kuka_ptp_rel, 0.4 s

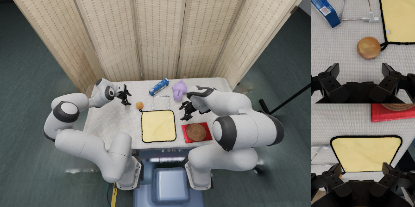R joints 12 -13 -11 -160 48 133 6, 350 -142 151, -4 58 -82, -100 -4 2, 84. L joints 81 49 -65 -129 18 144 49, 530 276 86, 8 -55 -83, -100 -6 -6, 85. Camera -172 40 1135, 53 1 -85, 0 -100 -1

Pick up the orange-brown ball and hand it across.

R: PTP_REL {A1 -0.08, A2 0.11, A3 0.07, A4 0.07, A5 -0.05, A6 -0.08, A7 0.06}
R: GRIP(84.6)
L: PTP_REL {A1 0.09, A2 0.17, A3 -0.09, A4 0.32, A5 -0.19, A6 -0.33, A7 0.50}
